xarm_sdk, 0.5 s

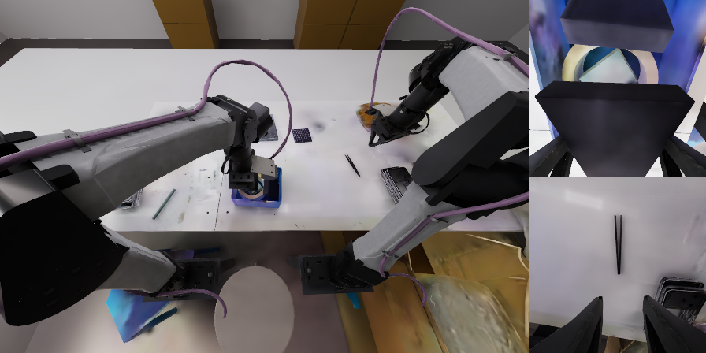R 366 -395 153, 0 -1 -100, 26 -97 1, 31. L 265 44 111, 0 1 -100, -100 2 0, 65. Camera 53 -6 550, 44 -3 -90, -3 -100 2
right.set_servo_cartesian([366.3, -394.8, 153.5, 179.7, 0.2, 15.0])
right.set_gripper_position(295)
left.set_servo_cartesian([264.8, 43.6, 110.7, -179.9, 0.9, -91.0])
left.set_gripper_position(618)

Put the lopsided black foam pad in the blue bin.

right.set_servo_cartesian([366.3, -394.8, 153.4, 179.6, 0.2, 15.0])
right.set_gripper_position(292)
left.set_servo_cartesian([264.4, 33.7, 105.9, -179.9, 0.4, -93.1])
left.set_gripper_position(560)
